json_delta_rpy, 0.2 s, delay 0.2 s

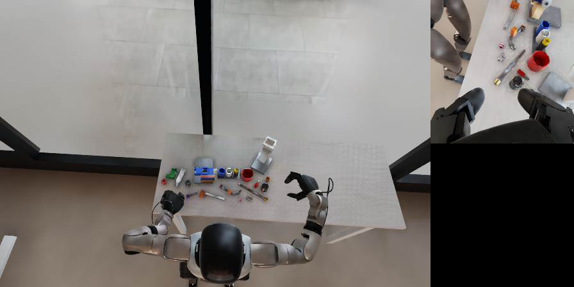R 289 -282 190, 0 64 -77, 97 19 16, 42, tips -13 58 129, -14 108 127, -47 42 59. L 240 238 54, 38 42 -82, 74 -68 -1, 28, tips 7 66 124, 8 101 131, 45 42 56. Camera -99 14 1254, 48 3 -88, 6 -100 1

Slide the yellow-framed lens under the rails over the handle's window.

{"right": {"grip": 0.41}, "left": {"position": {"x": 3.1, "y": 2.8, "z": -2.4}, "rotation": {"roll": -5.9, "pitch": 5.3, "yaw": -0.4}, "grip": 0.37}}
